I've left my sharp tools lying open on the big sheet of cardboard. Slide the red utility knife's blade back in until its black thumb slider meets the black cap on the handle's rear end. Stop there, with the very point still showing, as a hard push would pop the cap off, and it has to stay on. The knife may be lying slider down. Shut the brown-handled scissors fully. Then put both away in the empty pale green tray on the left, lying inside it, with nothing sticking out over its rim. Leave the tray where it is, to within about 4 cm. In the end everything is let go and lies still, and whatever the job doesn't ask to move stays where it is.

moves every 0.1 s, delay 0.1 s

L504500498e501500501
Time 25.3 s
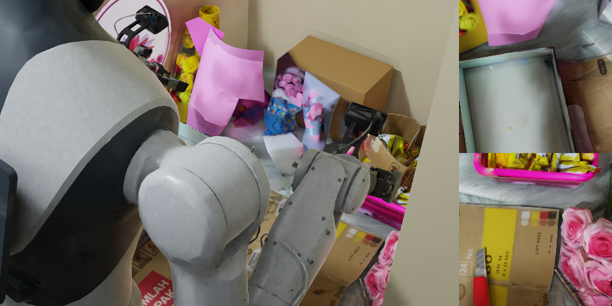C541 R557711478540558571587501450121e490704373 L462706551560558555568499427121e378700460

L516499493498502498500e505501506
L534497486495505496500e510501512
L549495478493507495500e515501519
L561494468492510494500e519500523
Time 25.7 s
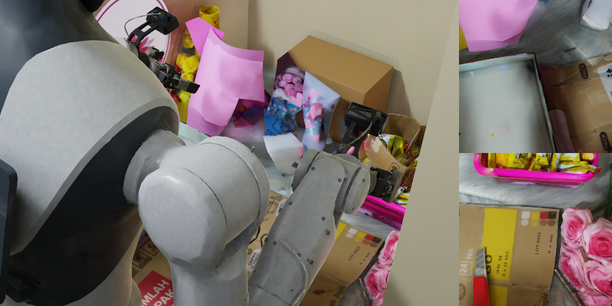C541 R557711478540558571587501450121e490704373 L471705547565558549565492424121e381700464

L567494458491512495500e522498527
L569495449490513498500e525496531
L568497441490514500500e528493534
L562501436491515504500e529489536
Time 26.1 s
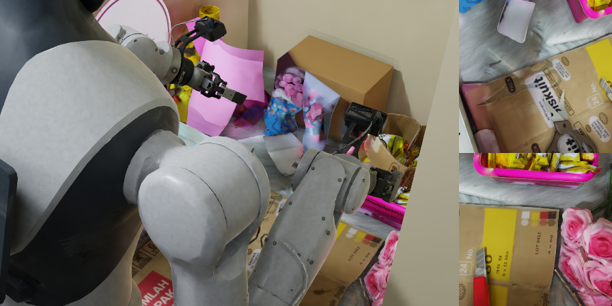C541 R557711478540558571587501450121e490704373 L498703530575560530552477418121e390699475

L551509434492515508500e530486537
L540515437494513511500e529482536
L526524444497511514500e528479535
L513530454500509517500e527477533
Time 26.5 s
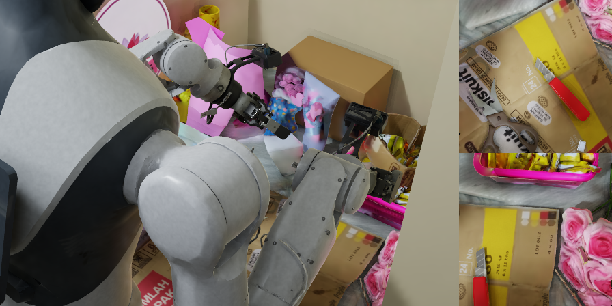C541 R557711478540558571587501450121e490704373 L518708504570571508539471413121e401693489

L502535468502506519500e525475531
L494536482504503519500e523474529
L487536496506500518500e519474526
L483532506507498517500e516475522
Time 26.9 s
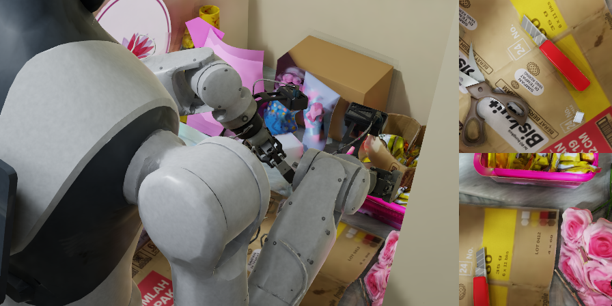C541 R557711478540558571587501450121e490704373 L518722491550586504540481410121e410684501

L482527513507497515500e513478518
L485521516507497512500e511481514
L487515516506497508500e507485510
L492508511504498505500e504491506
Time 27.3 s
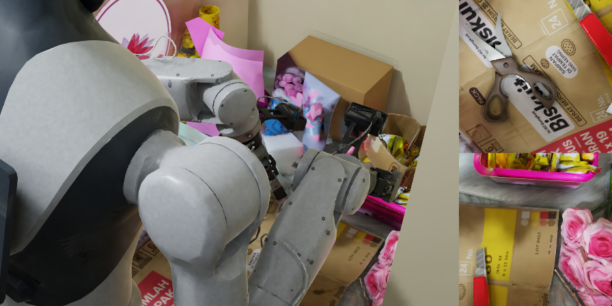C541 R557711478540558571587501450121e490704373 L512733495532594513546497411121e415676508

L497503506502499502500e502496502
hold
hold
hold
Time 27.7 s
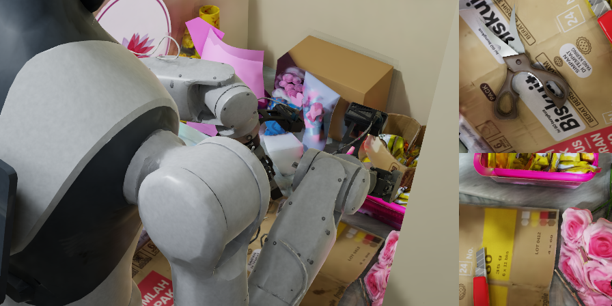C541 R557711478540558571587501450121e490704373 L510734497529594516547500412121e416673510

hold
Le503488508
Le507476516
L499500504e508469519
L499500503e510466517
L499500506e511463516
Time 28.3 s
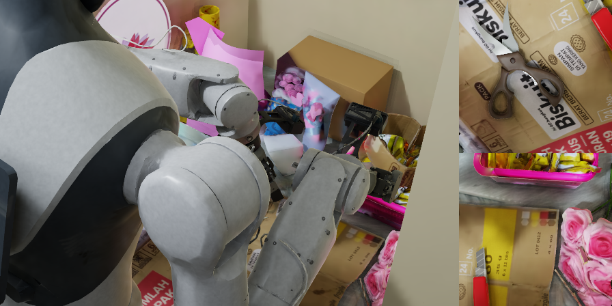C541 R557711478540558571587501450121e490704373 L510734495529595513547498412121e418666514

L499499510503499500500e513458515
L499500512504498500500e514455513
L498500511503498500500e516452511
L498501508e519446509
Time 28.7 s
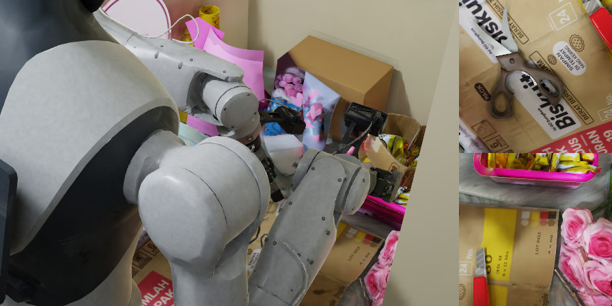C541 R557711478540558571587501450121e490704373 L511734495529595514546499411121e421657518

L498500507e524438506
L498500508e527431503
L497501510502497500500e531423499
L496501513502496501500e534417494
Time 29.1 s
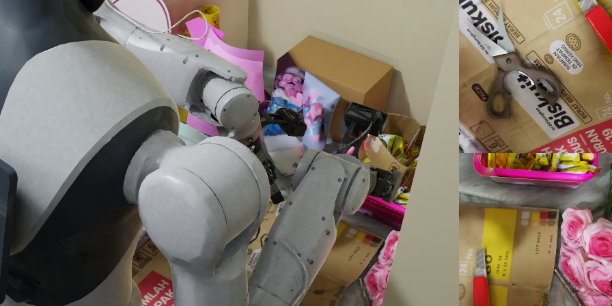C541 R557711478540558571587501450121e490704373 L511734494530595513544498410121e424651519

L495501516503495501500e537410489
L495500520503494501500e541405482
L494500524504492500500e543400475
L494500528504491500500e539406476
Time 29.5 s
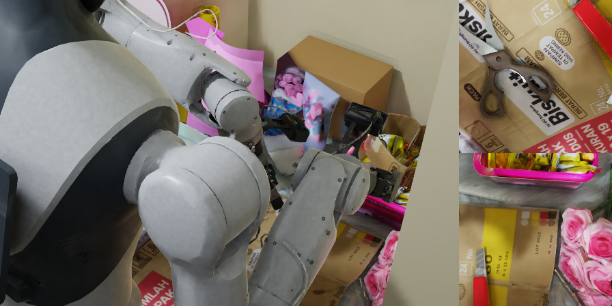C541 R557711478540558571587501450121e490704373 L512734490530595510540497408121e427645519

L494499532505490500500e535413477
L494499536505488500500e531420478
L494498539506487500500e527426480
L495498542506487499500e524433481
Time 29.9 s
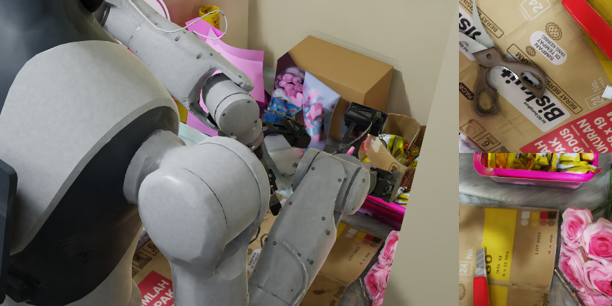C541 R557711478540558571587501450121e490704373 L512735486530595507537495407121e431638517

L495497544507486499500e520440483
L496497545507486499500e516447485
L496496544507486499500e513454487
L497496544507487499500
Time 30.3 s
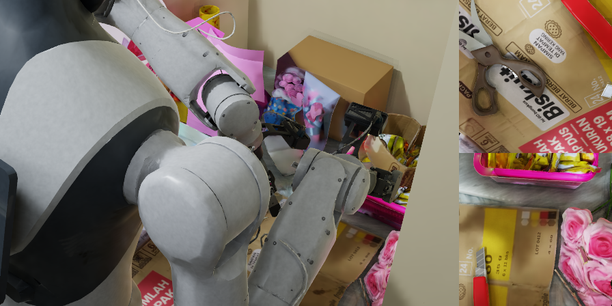C541 R557711478540558571587501450121e490704373 L511735486529595507538495408121e434631516

L497495542507488499500
L497497534505490499500e506471492
L496498528504491499500e508472491
L497497529505492499500
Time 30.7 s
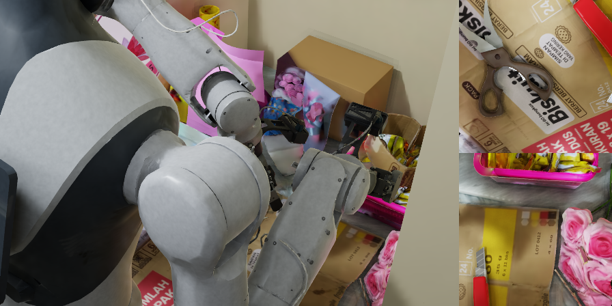C541 R557711478540558571587501450121e490704373 L511735490529595509541496409121e436627515

L497496531505491499500
L497496530505491499500
L497498520503494500500
L497499511501495500500
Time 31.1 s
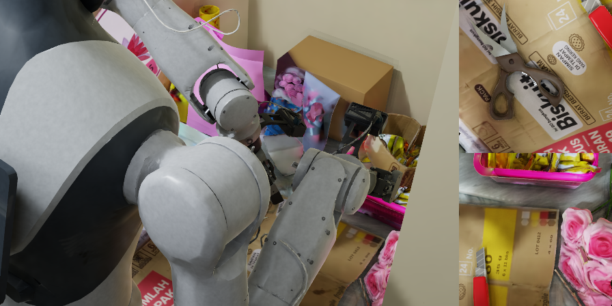C541 R557711478540558571587501450121e490704373 L511734495530594515544500410121e437624513

L498500505499497500500
L498500502
L499500502
hold
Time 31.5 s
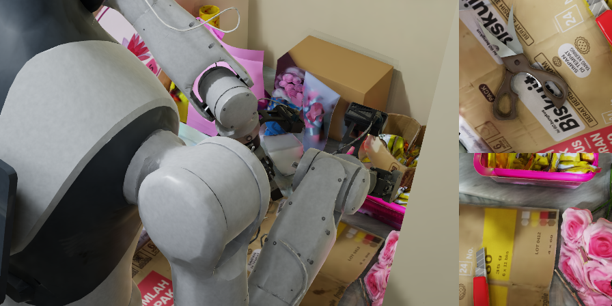C541 R557711478540558571587501450121e490704373 L510734497529594515547500412121e437622513

hold
hold
hold
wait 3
L490511496498495503489
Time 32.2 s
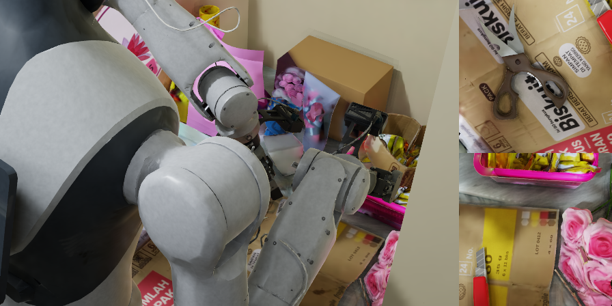C541 R557711478540558571587501450121e490704373 L510734497529594515547500412121e437623513

L480522493497491506489
L478525490496492507492
L479525490495492507488
L477526490495491507489e504512496
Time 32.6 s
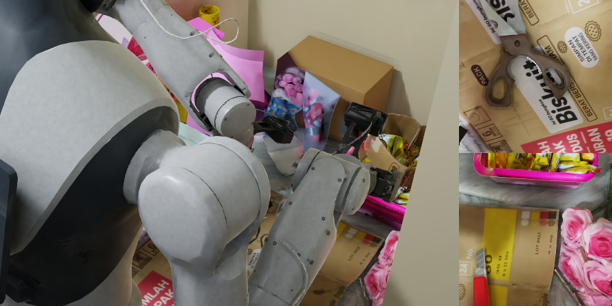C541 R557711478540558571587501450121e490704373 L503742495520597514556500417109e437627513

L478524490495492506493e505509495
L478524492496493507487
L478525492496492507488
L479524491496492507493
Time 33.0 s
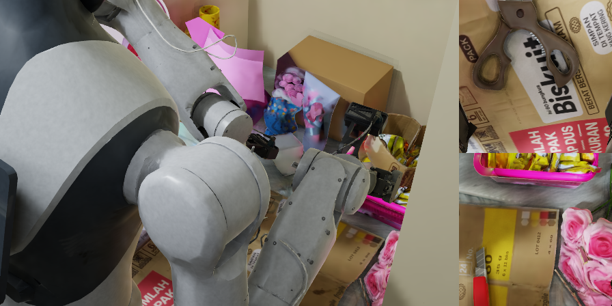C541 R557711478540558571587501450121e490704373 L495751492510599509566500425093e438632512

L487515493498495504500e506504494
L490512495498496503489e507500493
L490511497499497503489
L489511498499497503493
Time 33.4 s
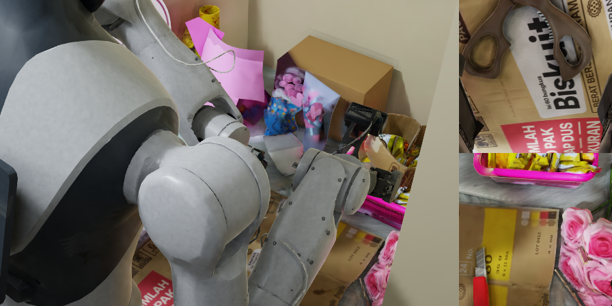C541 R557711478540558571587501450121e490704373 L490757489504600506572501430083e439635511

L490510495498497503500
L492508496498497503500e505500495
L493507498499498502500e506498494
L495505499500499501500
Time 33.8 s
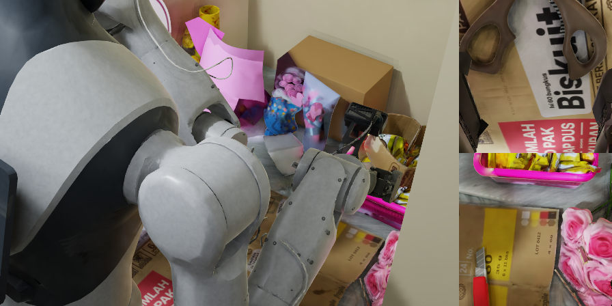C541 R557711478540558571587501450121e490704373 L486761487500600504575502434079e440637510

L496505499499498501500
L495506497499498502500
L494506497e504501496
L496504497e504499496
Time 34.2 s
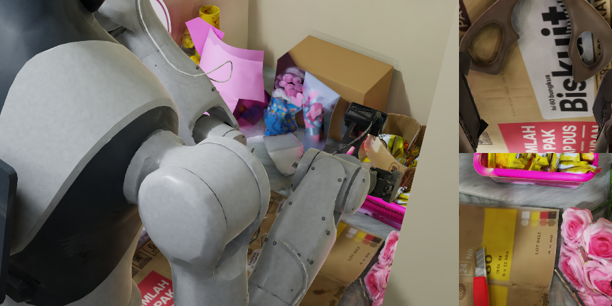C541 R557711478540558571587501450121e490704373 L485763487499600503576503436079e441637509

hold
hold
hold
L500508500
L501514500
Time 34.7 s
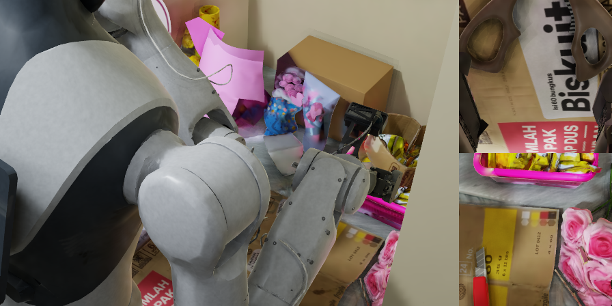C541 R557711478540558571587501450121e490704373 L484764487498600503576503436079e441638508

L498516499
L498514498
L498511498
L498509497
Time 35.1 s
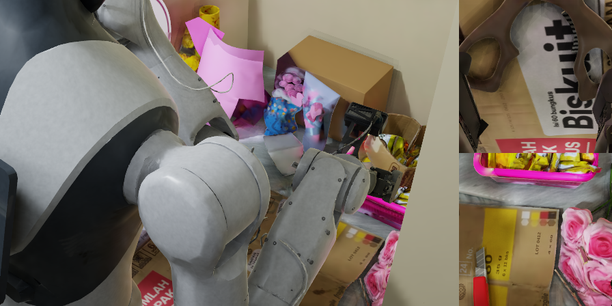C541 R557711478540558571587501450121e490704373 L485769488498600503576503436079e442641507

L499508498
L499506498
L498506498
L498507498
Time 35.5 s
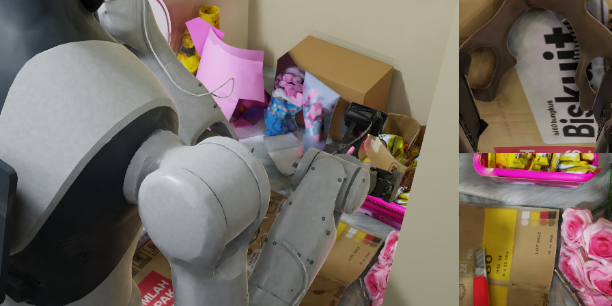C541 R557711478540558571587501450121e490704373 L485771488498600503576503436079e442644506

L498508498
L499505498
L498502498
L499501498
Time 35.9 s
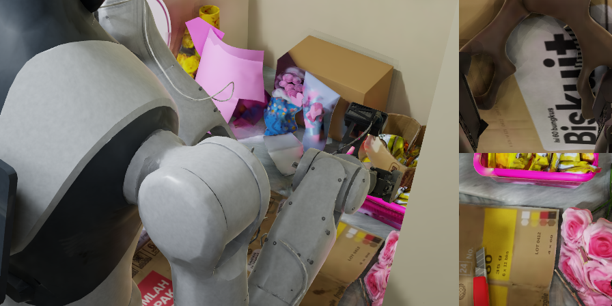C541 R557711478540558571587501450121e490704373 L485773488498600503576504436079e443645505

L499501498
L499501498
L498501498
L499501498
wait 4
L498499498499499501492
L498498497500499501492
L498498498500500501487
L499499498500500500491
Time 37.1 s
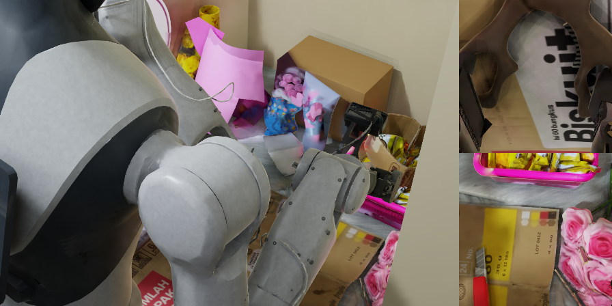C541 R557711478540558571587501450121e490704373 L484773487497600503577504436072e443645505

L500498499500500500485
L500498498501500500489
L500499498501500501483
L500499498501500501488
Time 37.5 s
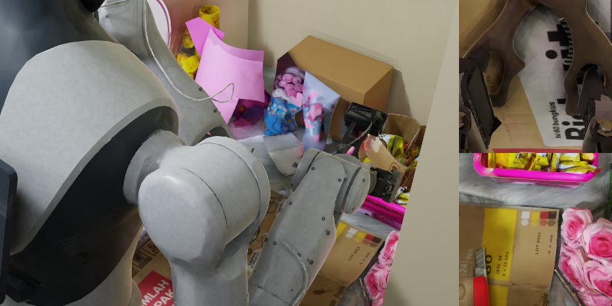C541 R557711478540558571587501450121e490704373 L483773486496600504577506436056e443645505

L500500499501500501481
L500500499501500502486
L501500499501500501479
L501501499501500501485
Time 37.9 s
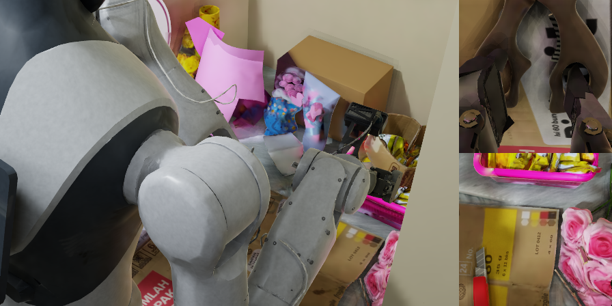C541 R557711478540558571587501450121e490704373 L483773486494600505576508436035e444645504

L500501500501500500479
L500500499500500500485
L500500500500500500488
L500500500499500500488
